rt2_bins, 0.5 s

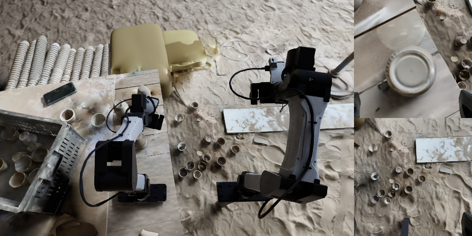R 274 -253 307, 47 0 -88, 0 -100 0, 98. L 328 181 51, 48 -15 -86, -31 -95 -1, 93. Camera -115 50 892, 47 1 -88, -1 -100 -2

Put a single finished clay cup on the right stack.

0 128 128 128 128 128 128 0 143 122 103 127 128 127 37
